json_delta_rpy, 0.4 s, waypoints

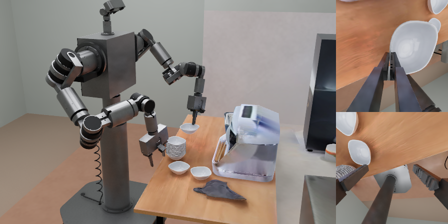R 383 -281 138, 5 23 -97, -33 -92 -23, 78. L 439 134 174, -5 -29 -95, -20 -93 30, 3. Camera 937 -1682 922, -32 88 -34, 94 34 0

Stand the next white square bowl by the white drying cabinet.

{"right": {"position": {"x": 0.0, "y": 0.0, "z": -0.1}}, "left": {"position": {"x": 53.3, "y": 81.1, "z": -93.5}, "rotation": {"roll": -0.9, "pitch": 0.9, "yaw": 11.6}, "grip": 0.00}}
